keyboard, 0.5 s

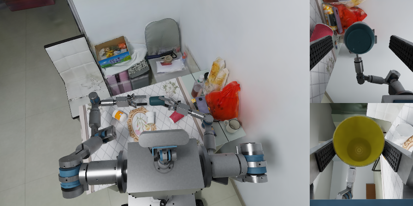R 17 1132 670, -91 0 41, 0 100 0, 68. L -72 1127 669, 100 0 6, 0 -100 0, 92. Camera 1357, -1 87 50, 100 2 0

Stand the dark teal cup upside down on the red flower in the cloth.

R> x41 L> d37 r1 w2 x3
